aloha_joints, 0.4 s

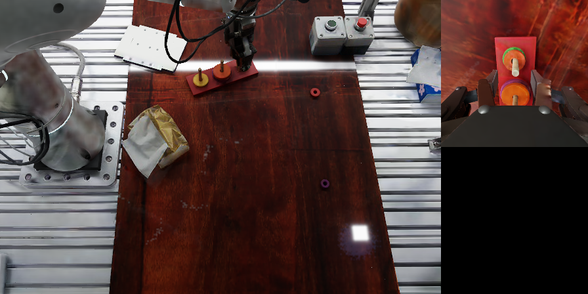R joints -24 -42 54 133 -62 53 57, 398 210 49, 1 1 -100, 37 -93 0, 45. Camera 360 -353 847, -1 38 -93, 100 0 0
[-0.419, -0.728, 0.937, 2.318, -1.090, 0.922, 0.999, 0.47]

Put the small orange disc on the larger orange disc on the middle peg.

[-0.402, -0.745, 0.930, 2.288, -1.083, 0.909, 0.994, 0.47]
